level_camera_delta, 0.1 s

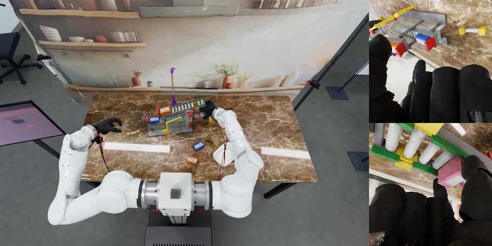R 140 1156 779, -58 82 -5, 10 1 -99, 37, tips 3 -117 210, 10 -171 196, -24 -127 100, -12 -128 91, 9 -120 81. L -372 995 573, 89 46 0, -21 41 89, 46, tips -35 115 206, -21 168 200, -28 125 101, -16 123 93, 2 118 87. Camera 1264, 0 85 53, 100 0 0

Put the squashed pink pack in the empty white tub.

R502501499499500499491t499501500 L500500500500500500503t501500500i500500500l500500500
